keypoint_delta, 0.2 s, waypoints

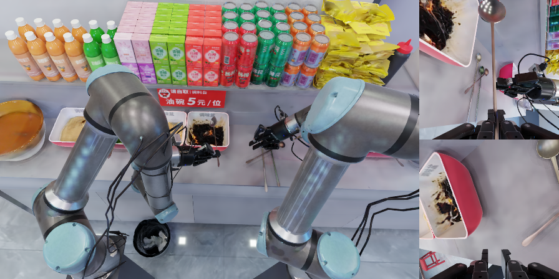R 210 919 590, -70 71 -5, 68 65 -33, 20. L 49 865 511, 86 41 31, 40 -91 9, 7. Camera 1052, 2 83 56, 100 -3 0

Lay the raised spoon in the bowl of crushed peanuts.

R487492499546546516546526508 L480482510489533490491519490
